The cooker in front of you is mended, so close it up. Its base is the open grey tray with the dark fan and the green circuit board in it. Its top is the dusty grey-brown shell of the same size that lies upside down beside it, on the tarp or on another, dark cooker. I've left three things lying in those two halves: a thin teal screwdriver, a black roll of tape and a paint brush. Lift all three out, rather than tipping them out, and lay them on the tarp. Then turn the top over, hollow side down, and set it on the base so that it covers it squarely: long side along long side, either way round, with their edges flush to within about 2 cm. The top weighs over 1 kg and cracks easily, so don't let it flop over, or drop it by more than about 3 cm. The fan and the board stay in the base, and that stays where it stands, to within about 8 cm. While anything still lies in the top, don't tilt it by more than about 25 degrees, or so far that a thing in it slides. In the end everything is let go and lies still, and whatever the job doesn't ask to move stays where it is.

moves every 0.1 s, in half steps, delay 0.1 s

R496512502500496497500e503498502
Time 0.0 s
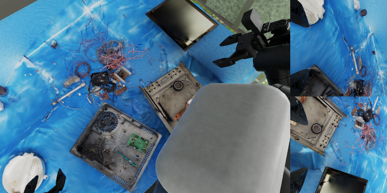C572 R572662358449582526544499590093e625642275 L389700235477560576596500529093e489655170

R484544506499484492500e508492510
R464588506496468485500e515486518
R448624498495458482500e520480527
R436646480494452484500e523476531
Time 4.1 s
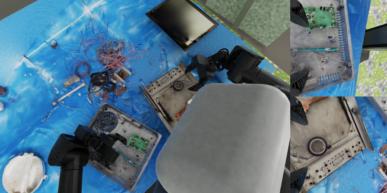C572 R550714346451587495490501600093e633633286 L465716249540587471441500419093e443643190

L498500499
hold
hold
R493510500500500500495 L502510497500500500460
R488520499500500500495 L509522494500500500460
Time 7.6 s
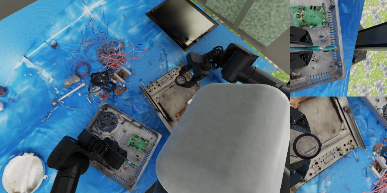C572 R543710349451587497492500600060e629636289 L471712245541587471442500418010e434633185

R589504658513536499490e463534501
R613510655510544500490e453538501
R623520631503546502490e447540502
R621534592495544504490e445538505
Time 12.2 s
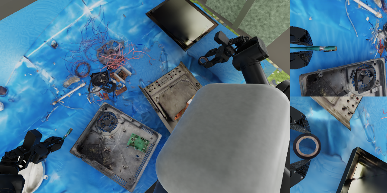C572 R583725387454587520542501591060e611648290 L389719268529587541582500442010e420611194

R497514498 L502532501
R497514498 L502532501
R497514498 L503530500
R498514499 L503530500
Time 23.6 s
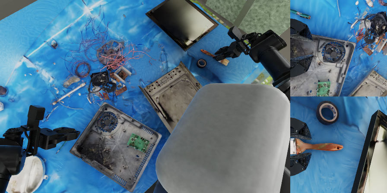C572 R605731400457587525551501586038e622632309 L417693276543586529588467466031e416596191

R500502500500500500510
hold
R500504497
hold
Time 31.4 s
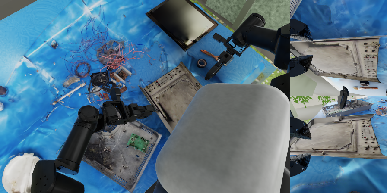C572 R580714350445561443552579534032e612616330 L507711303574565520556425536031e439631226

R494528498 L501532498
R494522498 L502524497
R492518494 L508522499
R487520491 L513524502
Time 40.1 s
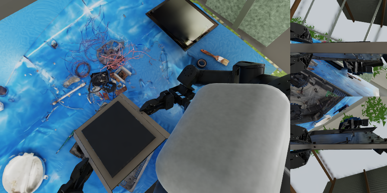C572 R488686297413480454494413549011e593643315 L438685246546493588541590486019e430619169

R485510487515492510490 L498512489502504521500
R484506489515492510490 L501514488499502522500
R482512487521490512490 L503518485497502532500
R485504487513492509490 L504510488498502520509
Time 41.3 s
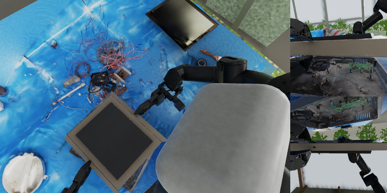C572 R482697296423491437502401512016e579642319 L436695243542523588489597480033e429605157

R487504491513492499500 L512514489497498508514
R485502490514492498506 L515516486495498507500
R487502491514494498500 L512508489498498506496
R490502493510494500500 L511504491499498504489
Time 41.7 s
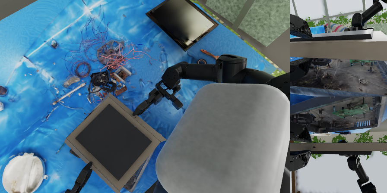C572 R480700295425500433499400502017e578641320 L436699241538529588483596476043e430603156

R489498495508494499514 L511504491500498500490
R489500492509494494500 L510506492
R491496489508494496496 L510506492498500499500
R489492492506496499489 L509506491
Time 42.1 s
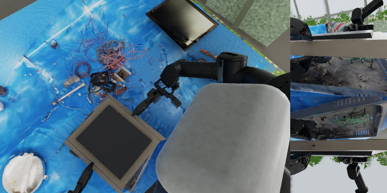C572 R479703296428510432493400493028e578640322 L437701241535530589482595475034e430602155

R489490492504496498489 L509504491500500500500
R489488492504496498495 L509504491
R490492493504496501495 L511502495501500498500
R493494493504496501500 L511500495
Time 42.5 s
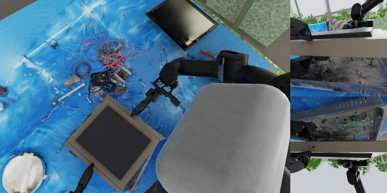C572 R478704295429515431490401488023e578639323 L437702240533532589481594473034e430602155

R491494491504496498514 L511500495501500498500
R492494490504496498500 L511500495
R491490491503496500496 L511502495501500498500
R490488493502498501489 L509504494
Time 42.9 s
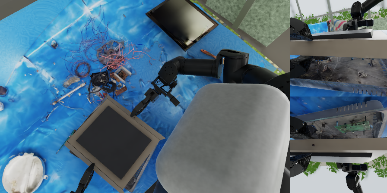C572 R477706295431521431487402483034e578638323 L437703240532532589481594473034e431603155

R489488492502498501489 L509502494498500499500
R488488489503496500495 L510502492
R490488490503496500500 L510500492501500498500
R490488490504496501500 L509500494
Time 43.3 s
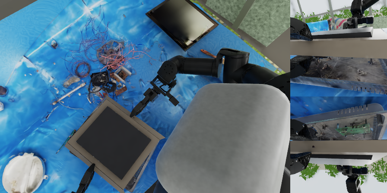C572 R477707295432526431484403479027e578637324 L437704239531533589481594471034e431603155

R490490490 L511502495
R490490490502496501506 L511502495501500498500
R491488489 L508500496
R494486488 L509496494
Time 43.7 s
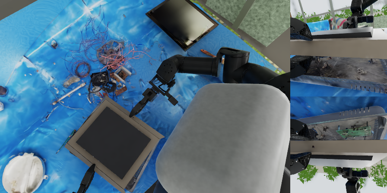C572 R476708296434530431483405475027e577637324 L437705239530533589481594471035e431603155

R494486488 L508496496
R494486488 L508496496
R494486488 L508496496
R495488489 L507496497
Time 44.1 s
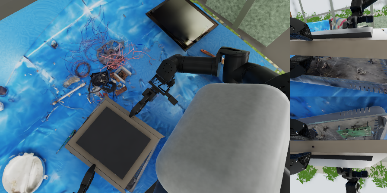C572 R476707295434530431483405475027e577637324 L438705238530533590482594471035e431603154

R495490489 L506498499
R496494492 L507498500
R496494492 L507498500
R490502490497494500500 L509506494501496498500
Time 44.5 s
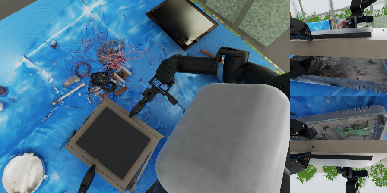C572 R476707295434529431483405475027e576637324 L438705238530533589482594471035e431603154

R484510491497490500500 L512516486501492498500
R481516492500488500500 L519520484501490498500
R482518495500488500500 L520520485501490498500
R489512495500492500500 L516510492
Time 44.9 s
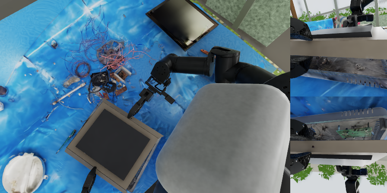C572 R473709294438528427485404475027e568636324 L438709235523534591483594470035e432605154

R493516495 L513514499
R498524496 L508520503
R498530496 L508526503
R500530497 L508526503
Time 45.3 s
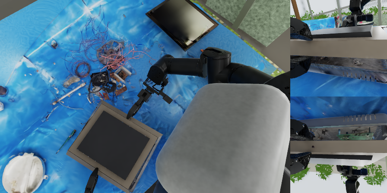C572 R472713294440529425486404475027e562636323 L439713234522534592484594469035e433608154

R495504489500500500528 L510502514501502498532
R490480483500500500528 L514478525501502498532
R492480487511500495522 L511480520491502506523
R499496494524500487507 L506496509476502513508
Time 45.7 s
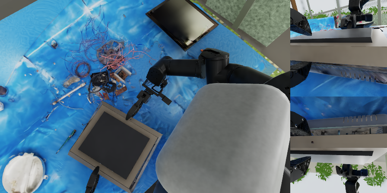C572 R471714293440531426484405472051e562636322 L440714236522536591483593468062e433608154

R503502500529500486500 L503500500471502517500
R504502505529500486500 L499502494471500517500
R508504516530500485500 L494502488471500517500
R510506524530500485500 L493502483471502517500
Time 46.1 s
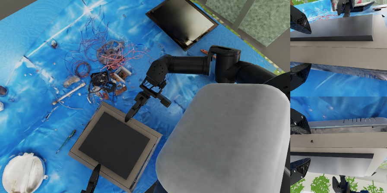C572 R471715292446552434474415454055e570635325 L441715236517556581474582449067e431599152

R512502528517500493500 L488496479483502510500
R517504531507500497500 L486492478
R521514532 L487498481
R524478539 L481466467
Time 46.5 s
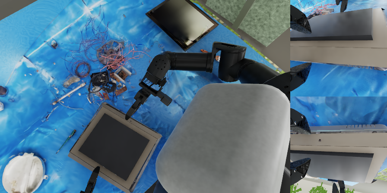C572 R472713296448560439472421446055e573633328 L439715233514564575469575441067e431591151

R532444552 L476432451
R527422563 L470418445
R526422557 L476418451
R515458538 L486452468
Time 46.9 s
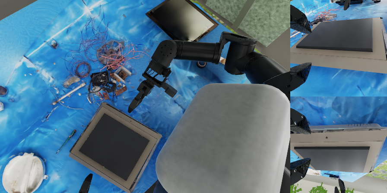C572 R477700303448560439471421446055e578628332 L434701226514564576469575442067e432579149

R507496525 L494488484
R509512509 L501502491
R509512509 L500504493
R507512507 L499504492
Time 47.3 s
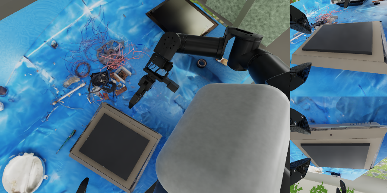C572 R478695305448560439472421446055e580625334 L433696224514564575469575442067e433573149

R508514510 L499504492
R507512507 L497504493
R505508503 L499502494
R502504501
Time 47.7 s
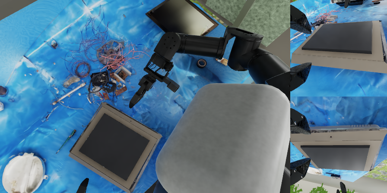C572 R478697306448561440471422445055e580625334 L433697223514565575469575441067e433573149

hold
hold
hold
hold
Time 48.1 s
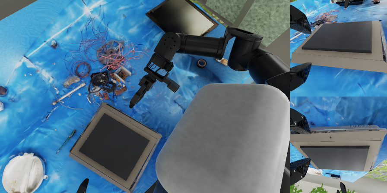C572 R479697306448561440470422445055e580625334 L433697223514565575469575441067e433573149

hold
hold
hold
hold
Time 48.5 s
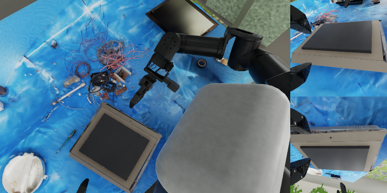C572 R479697306448561440470422445055e580625334 L433697223514565575469575441067e433573149

hold
hold
hold
hold
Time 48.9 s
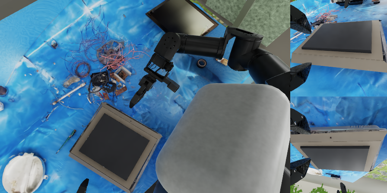C572 R479697306448562440470422445055e580625334 L433697222514565575469574441067e433573149

done
